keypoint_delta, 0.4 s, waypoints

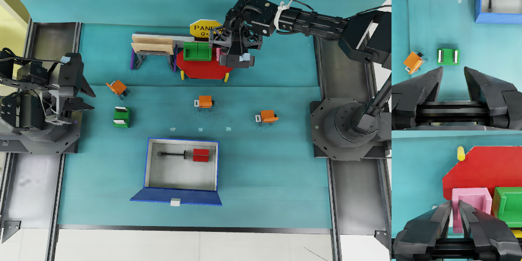R 116 770 428, 1 100 -2, -100 1 4, 8. L -262 640 223, 48 88 -2, -2 -1 -100, 27. Camera 869, 0 97 22, 100 0 0

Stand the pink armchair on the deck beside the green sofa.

R496513500494499508510499508 L500500500500500495500501504
